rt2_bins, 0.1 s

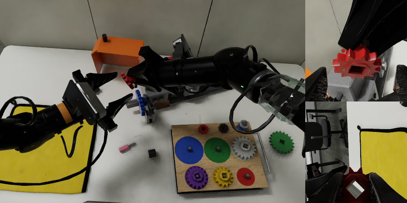R 343 9 255, 21 87 -45, -4 -45 -89, 24. L 314 42 247, 65 -74 -14, -75 -63 -20, 60. Camera 6 -54 708, 51 3 -86, 6 -100 0

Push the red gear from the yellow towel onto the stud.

0 128 128 128 128 128 128 255 130 126 127 128 128 128 104
